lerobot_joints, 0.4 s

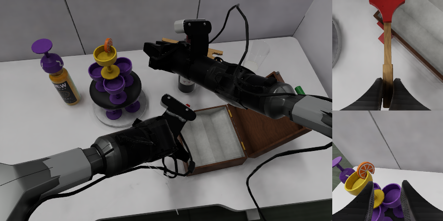R joints 30 101 -64 -35 -19 58, 435 -16 275, 73 64 -22, 51 -73 -45, 27. L joints -61 107 -74 26 46 -33, 273 -20 119, 38 -9 -92, -61 -77 -18, 11. Camera 17 1 694, 51 -5 -86, -10 -99 0
{"right_j1.pos": 29.9, "right_j2.pos": 100.9, "right_j3.pos": -63.7, "right_j4.pos": -34.6, "right_j5.pos": -18.8, "right_j6.pos": 57.6, "right_grip.pos": 27, "left_j1.pos": -60.7, "left_j2.pos": 107.1, "left_j3.pos": -74.1, "left_j4.pos": 26.2, "left_j5.pos": 46.2, "left_j6.pos": -33.2, "left_grip.pos": 11}

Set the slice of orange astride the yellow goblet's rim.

{"right_j1.pos": 29.3, "right_j2.pos": 94.4, "right_j3.pos": -59.4, "right_j4.pos": -21.8, "right_j5.pos": -8.1, "right_j6.pos": 44.5, "right_grip.pos": 27, "left_j1.pos": -67.5, "left_j2.pos": 117.0, "left_j3.pos": -85.9, "left_j4.pos": 34.4, "left_j5.pos": 51.7, "left_j6.pos": -45.4, "left_grip.pos": 9}
